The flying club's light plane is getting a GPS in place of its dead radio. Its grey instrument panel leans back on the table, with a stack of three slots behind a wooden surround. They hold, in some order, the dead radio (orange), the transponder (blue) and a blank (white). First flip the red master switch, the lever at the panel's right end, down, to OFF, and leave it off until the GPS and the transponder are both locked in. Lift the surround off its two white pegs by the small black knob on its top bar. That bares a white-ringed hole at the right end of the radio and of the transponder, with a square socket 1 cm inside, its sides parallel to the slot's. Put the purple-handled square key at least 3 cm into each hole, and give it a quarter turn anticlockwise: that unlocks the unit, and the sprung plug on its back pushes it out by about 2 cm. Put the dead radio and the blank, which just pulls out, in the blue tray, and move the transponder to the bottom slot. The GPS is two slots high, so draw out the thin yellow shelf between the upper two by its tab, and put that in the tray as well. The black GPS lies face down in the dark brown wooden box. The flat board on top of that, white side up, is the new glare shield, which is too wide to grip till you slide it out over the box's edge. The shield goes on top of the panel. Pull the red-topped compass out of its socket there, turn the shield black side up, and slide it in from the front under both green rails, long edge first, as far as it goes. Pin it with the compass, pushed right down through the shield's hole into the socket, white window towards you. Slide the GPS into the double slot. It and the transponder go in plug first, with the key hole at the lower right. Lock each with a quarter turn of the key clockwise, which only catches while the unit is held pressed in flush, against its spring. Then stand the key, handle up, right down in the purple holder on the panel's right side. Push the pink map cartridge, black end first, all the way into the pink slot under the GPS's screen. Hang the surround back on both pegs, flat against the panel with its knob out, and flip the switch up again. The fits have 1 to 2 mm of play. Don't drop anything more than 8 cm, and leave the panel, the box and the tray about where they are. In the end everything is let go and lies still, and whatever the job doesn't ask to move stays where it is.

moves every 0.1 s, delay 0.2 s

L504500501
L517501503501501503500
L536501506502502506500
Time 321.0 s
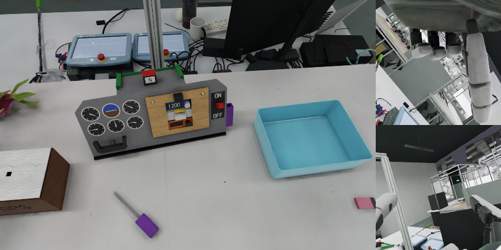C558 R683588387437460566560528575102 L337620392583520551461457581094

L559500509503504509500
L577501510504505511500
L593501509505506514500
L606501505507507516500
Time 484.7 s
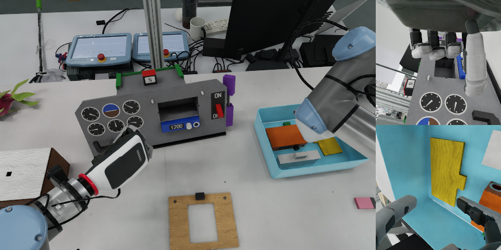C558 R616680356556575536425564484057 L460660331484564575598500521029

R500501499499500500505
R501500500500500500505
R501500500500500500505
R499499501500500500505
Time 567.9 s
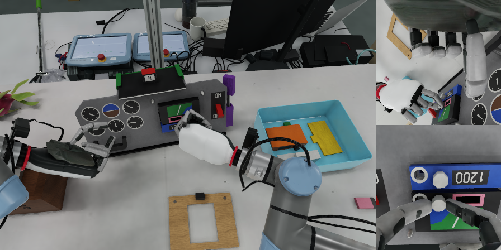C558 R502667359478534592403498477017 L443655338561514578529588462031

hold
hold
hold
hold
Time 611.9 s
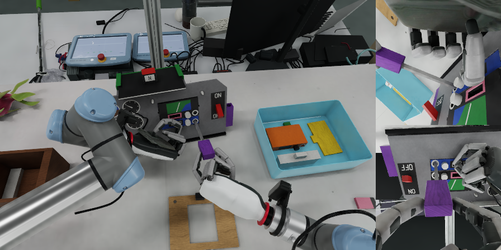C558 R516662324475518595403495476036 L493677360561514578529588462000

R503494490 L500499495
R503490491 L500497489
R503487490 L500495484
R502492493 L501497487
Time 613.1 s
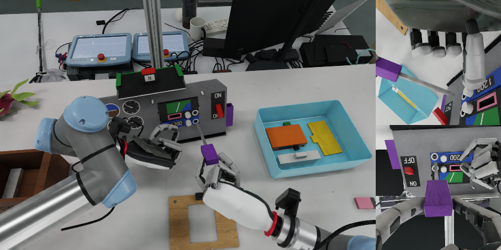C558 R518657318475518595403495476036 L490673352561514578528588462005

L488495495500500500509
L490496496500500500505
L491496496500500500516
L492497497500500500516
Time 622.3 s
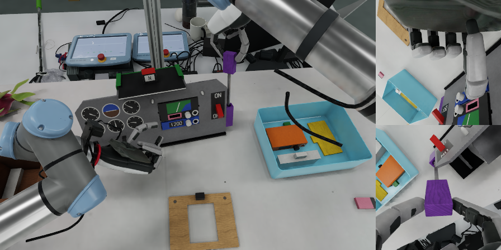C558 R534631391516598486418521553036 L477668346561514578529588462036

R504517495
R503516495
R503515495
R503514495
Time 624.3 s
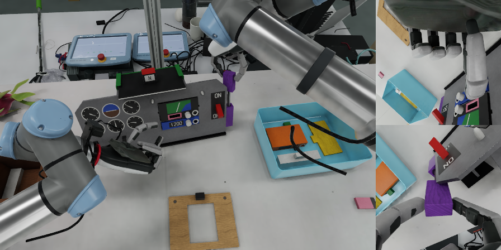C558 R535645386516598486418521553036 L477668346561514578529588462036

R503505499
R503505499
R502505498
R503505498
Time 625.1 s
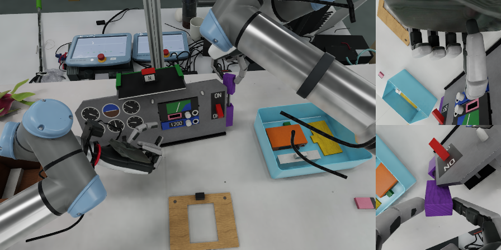C558 R535648385516598486418521553036 L477668346561514578529588462036

R503504499
R503503499
R503502500
hold
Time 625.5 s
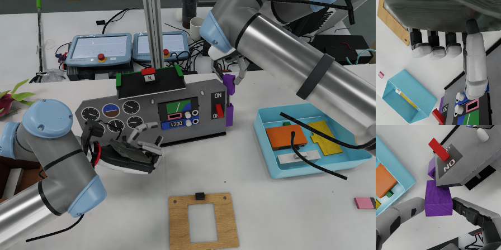C558 R535648385516598486418521553036 L477668346561514578529588462036

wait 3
R501500500499500500527
R501500500499500500527
R500499500499500500525
R498497501501500501507
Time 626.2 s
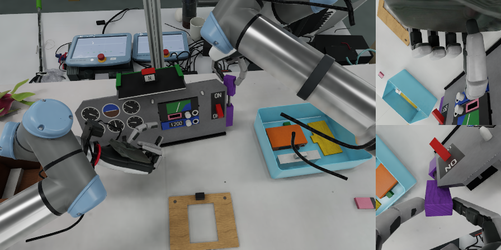C558 R536649384516598485418522553039 L477668346561514578529588462036

R498498501501500501505
R500499501500500500505
R501502500499500499505
R500500500500500500505
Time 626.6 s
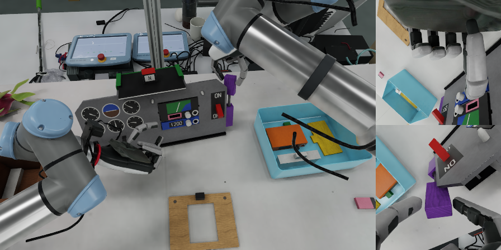C558 R535649384515598485418521553044 L477668346561514578529588462036

R499499500500500501505
R500500499500500500505
R501501499500500500505
R499499500501500500505
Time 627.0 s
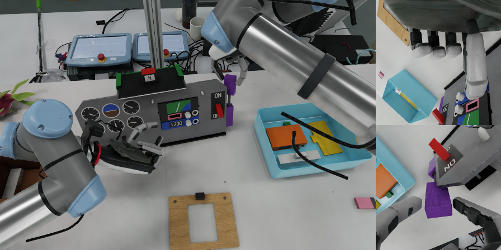C558 R535649384515598485418521553044 L477668346561514578529588462036

R498500500500500500505
R501502500499500500505
R500501499499500500505
R499500500500500500505
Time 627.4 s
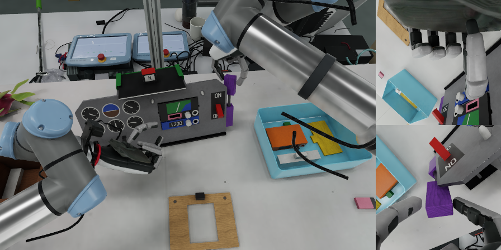C558 R536649385515598485418521554044 L477668346561514578529588462037

R501500500500501500505
R501500500500500500505
R499500499500500500505
R501501500500500500505
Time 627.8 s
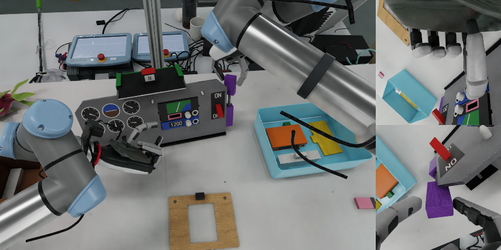C558 R536649385515598485418521554044 L477668346561514578529588462037

R501501500500500500505
R500501500500500500505
R500500500500500500505
R500500500500500500505
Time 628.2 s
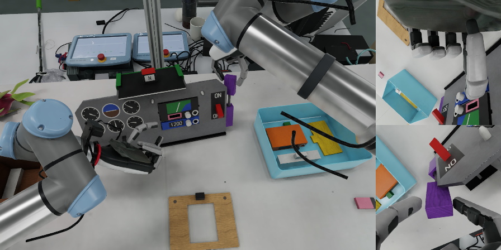C558 R536649385515598485418521554044 L477668346561514578529588462037

R499500499500500500505
R499500500500500500505
R500500500500500500505
R500500500500500500505
R499499500500500500505
R500499501500500500505
R500500500500500500505
R500500500500500500505
R499499501500500500505
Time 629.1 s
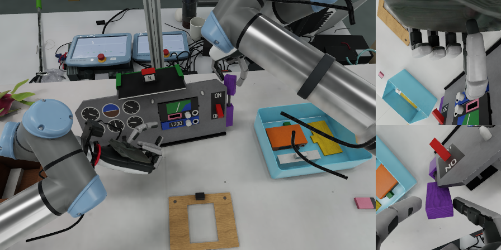C558 R536649384515598484418521554044 L477668346561514578529588462037

R500500500500500500505
R500500500500500500505
R500499500500500500505
R502501500500500500505
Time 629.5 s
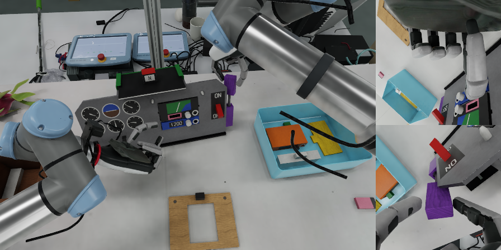C558 R535649384515598484418521554044 L477668346561514578529588462037

R501501500500500500505
R500499500500500500505
R501500500500500500505
R500500500500500500505
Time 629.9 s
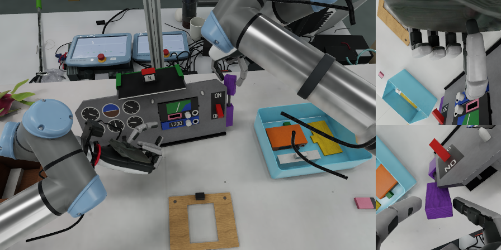C558 R535649384515598485418521553044 L477668346561514578529588462037

R499499501500500500505
R501500501500500500505
R500499500500500500505
R499499500501500500505
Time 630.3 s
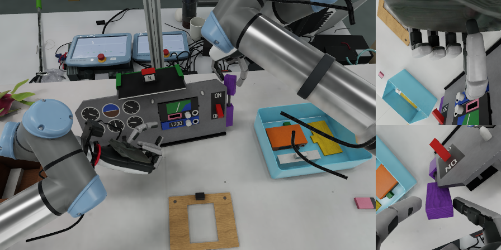C558 R536649384515598484418521554044 L477668346561514578529588462037

R501501500500500500505
R501501500500500500505
R500502499499500500505
R500500500500500500505
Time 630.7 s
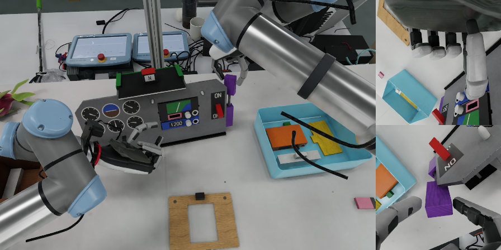C558 R535649385515598485418521554044 L477668346561514578529588462037

R500500500500500500505
R498498500500500500505
R500500500500500500505
R500500500500500500505
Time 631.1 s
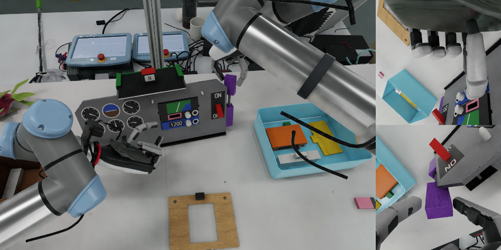C558 R535649384515598485418521553044 L477668346561514578529588462037

R499500500500500500505
R501501500500500500505
R501501500500500500505
R499499500500500500505
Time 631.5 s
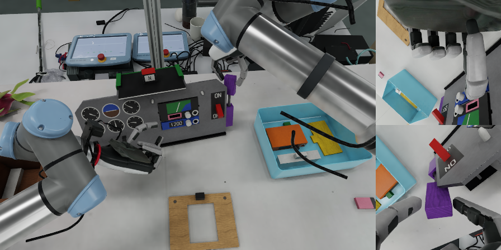C558 R535649384515598485418521553044 L477668346561514578529588462037

R500500500500500500505
R500500500500500500505
R499499500500500500505
R501500500500500500505
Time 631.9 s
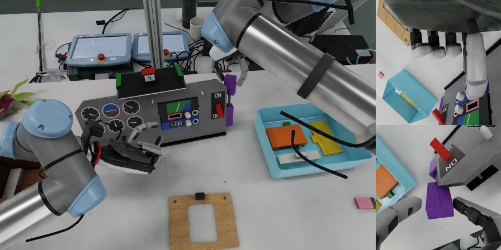C558 R536649384515598484418521554044 L477668346561514578529588462037

R501501500500500500505
R499499500500500500505
hold
hold
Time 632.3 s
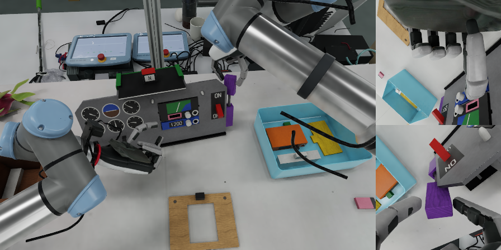C558 R535649384515598485418521553044 L477668346561514578529588462037

hold
hold
R497486500501501498500
R493458498503504494500
R491431494504506490500
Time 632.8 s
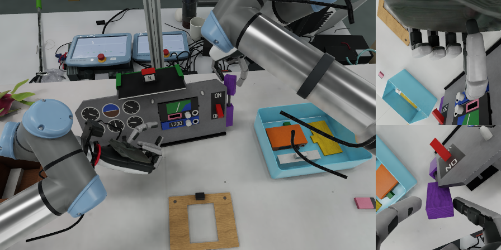C558 R536649384515598484418522554045 L477668346561514578529588462037

R492433493504505490500
R496463496502503495500
R500489499
R501500501
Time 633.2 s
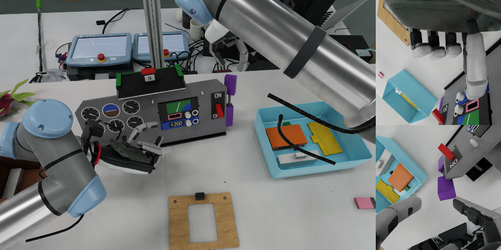C558 R533629382525596487424527559045 L477668346561514578529588462037

R503501500
R503502500
R502501500
hold
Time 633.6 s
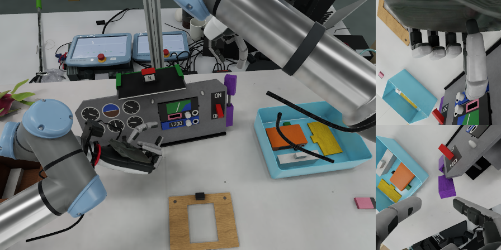C558 R532627382525596487425527560045 L477668346561514578529588462037

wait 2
R503504496499501499500
R508515484497506498500
R516531467495512497500
R524546446494518495500
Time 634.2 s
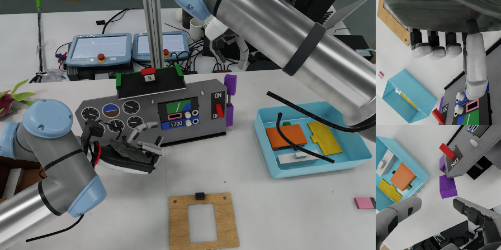C558 R534628382525596486426528561045 L477668346561514578529588462037

R535552431494522493500
R546555418494526491500
R556551410495527489500
R564543405497527486500
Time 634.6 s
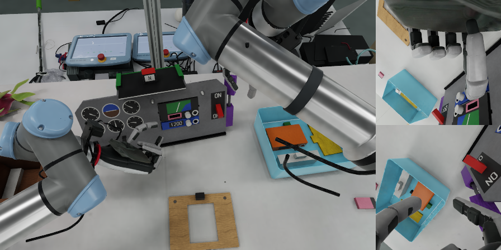C558 R542641366527593476440536572045 L477668346561514578529588462037

R571532405499525484500
R573519410501523484500
R572507419503519484500
R567497431505515485500
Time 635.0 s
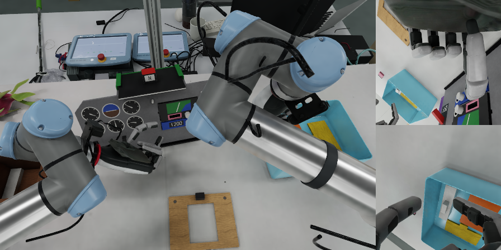C558 R568657330532587462478546586045 L477668346561514578529588462037

R559492445505511486500
R545490460505507490500
R528492475503504494500
R511496489501501497500
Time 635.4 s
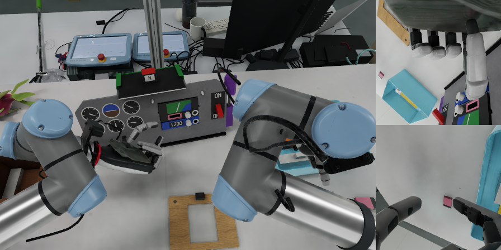C558 R592656307540583460503542590045 L477668346561514578529588462037

R502500497
R499501499
R498501499
R498501499
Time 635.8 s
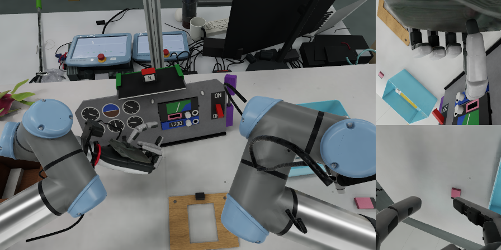C558 R597654303542582460507541591045 L477668346561514578529588462037

R498501499
hold
R504506498501501499500
R517521496503503494500
R536542492507504487500
R554557490512503481500
R565562489516499478500
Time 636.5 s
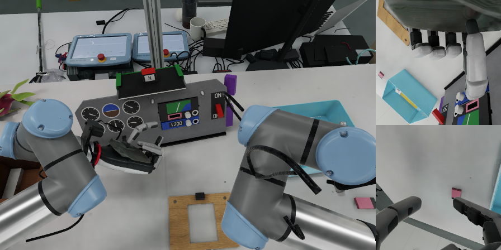C558 R600659302545581461510538592045 L477668346561514578529588462037

R568558491518494478500
R563550494518488480500
R553540497516485484500
R539529500513484488500
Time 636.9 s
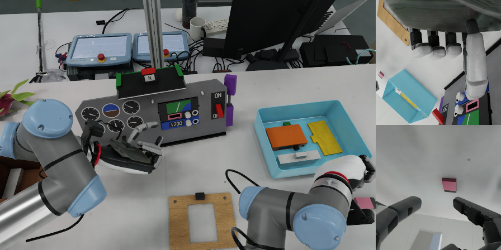C558 R622679299566572478515516598045 L477668346561514578529588462037

R523518500508489493500
R510508501504494497500
R503502500
hold
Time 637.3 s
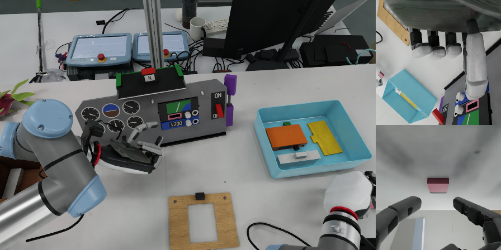C558 R635689298577564500499500600045 L477668346561514578529588462037

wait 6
R501502500
R502505500
R503507500
R502507500
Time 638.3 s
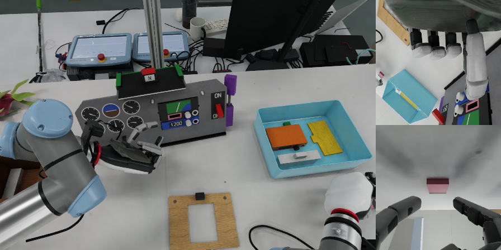C558 R636690298577564502498500600045 L477668346561514578529588462038

R501506501
R501505501
R500503501
R500503500
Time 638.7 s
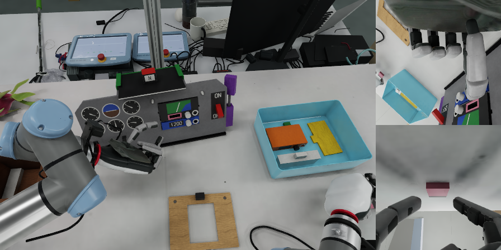C558 R637692298577564502498500600045 L477668346561514578529588462038

R500503500
R501504500
R500504500
R500504500
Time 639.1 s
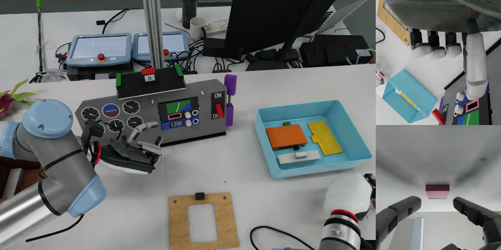C558 R637693299577564502498500600045 L477668346561514578529588462038

R500504500
R500504500
R499504500
R499503500
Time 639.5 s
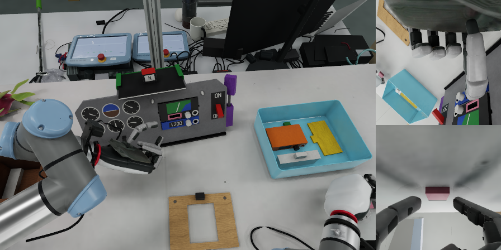C558 R637694299577564502498500600045 L477668346561514578529588462038

R499503500
R499504500
R499504500
R499504500
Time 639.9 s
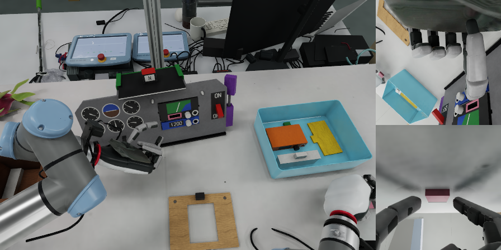C558 R637694299577564502498500600045 L477668346561514578529588462038

R499503500
R499503500
hold
hold
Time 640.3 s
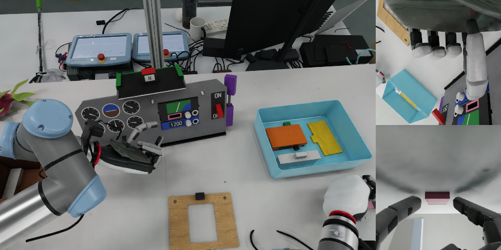C558 R637695299577564502498500600045 L477668346561514578529588462038

hold
hold
R499502500
R500502500
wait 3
